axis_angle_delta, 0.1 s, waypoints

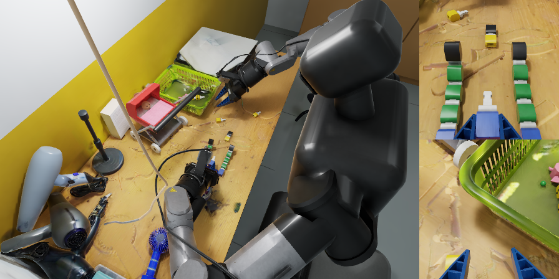R 438 -246 82, 57 38 -73, 60 -80 5, 35. L 335 34 52, 5 -90 -44, -100 -6 1, 18. Camera 118 469 866, 27 -53 -81, -89 -45 0

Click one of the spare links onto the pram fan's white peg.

right position: -3.5 2.5 -3.6; rotation: 0.40 0.60 0.69 4.2; gripper: 3.6
left position: 0.0 0.1 0.0; rotation: 0.70 0.33 0.64 0.1; gripper: 0.0
